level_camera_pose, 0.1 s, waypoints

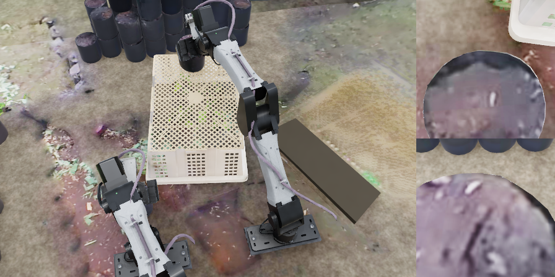R -41 833 934, -28 70 66, 92 -1 40, 88. L -217 943 450, -8 87 50, 98 -1 17, 94. Camera 1084, 0 83 56, 100 0 0
R490708484472570566592499540088 L446736362492587550598499517094

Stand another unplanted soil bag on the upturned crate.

R491698477470570565591500542089 L445745363490588547598500521094
